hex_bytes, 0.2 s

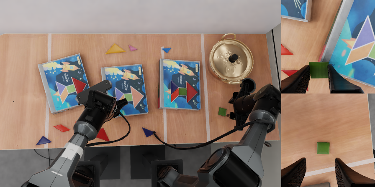R 382 776 94, -1 100 -2, -23 -2 -97, 44. L -66 799 73, -2 100 -3, 87 3 49, 28. Camera 853, 7 98 19, 100 -7 0

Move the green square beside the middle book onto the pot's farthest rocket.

8008008008008008008D99F377A7FE7F67F23A2C94
